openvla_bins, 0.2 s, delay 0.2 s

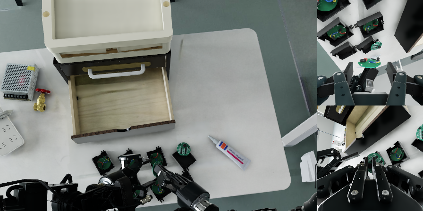R 4 186 909, -62 -41 67, 63 24 74, 11. L -25 190 905, 63 -14 77, -15 -99 -5, 61. Camera 1048, 0 -32 -95

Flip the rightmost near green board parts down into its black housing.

128 128 128 128 128 128 0 135 126 139 132 130 132 180
